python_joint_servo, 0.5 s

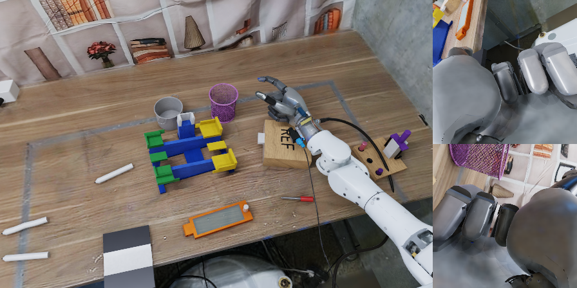R joints -49 -32 -20 -78 39 13 3, 658 -207 155, 46 88 14, -83 37 42, 94, tips -47 -117 228, -45 -227 228, -10 -145 131, 11 -149 125, 27 -153 115. L joints 120 39 -25 -125 -67 41 -9, 224 223 18, 46 -89 -2, -1 1 -100, 43, tips -31 140 237, -31 192 237, -4 146 139, 19 148 135, 33 153 123. Camera 48 86 875, 53 -15 -83, -27 -96 0
right.servo_j([-0.860, -0.560, -0.353, -1.360, 0.675, 0.234, 0.050])
right.gripper.move(0.094)
right.move_thumb(-0.047, -0.117, 0.228)
right.move_index(-0.045, -0.227, 0.228)
right.move_middle(-0.010, -0.145, 0.131)
right.move_ring(0.011, -0.149, 0.125)
right.move_little(0.027, -0.153, 0.115)
left.servo_j([2.100, 0.675, -0.430, -2.175, -1.162, 0.723, -0.160])
left.gripper.move(0.043)
left.move_thumb(-0.031, 0.140, 0.237)
left.move_index(-0.031, 0.192, 0.237)
left.move_middle(-0.004, 0.146, 0.139)
left.move_ring(0.019, 0.148, 0.135)
left.move_little(0.033, 0.153, 0.123)

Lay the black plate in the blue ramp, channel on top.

left.servo_j([2.051, 0.691, -0.393, -2.101, -1.142, 0.698, -0.204])
left.gripper.move(0.042)
